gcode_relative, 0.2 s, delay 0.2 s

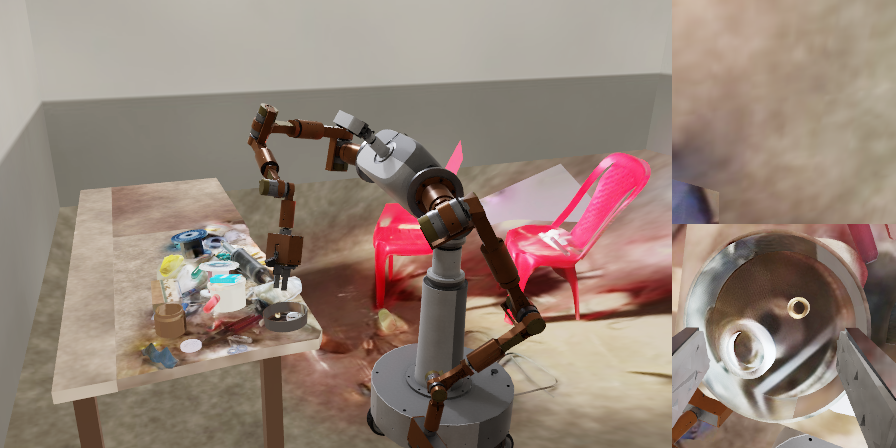R 662 152 115, 21 31 -93, 20 -94 -27, 45. L 327 452 -430, 15 -2 -99, -2 -100 1, 84. Camera 1035 1696 884, -31 -89 -34, -94 33 0

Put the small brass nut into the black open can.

T1 G91 G1 X-0.7 Y-2.2 Z11.8 A-0.2 B0.0 C0.0 S59.5
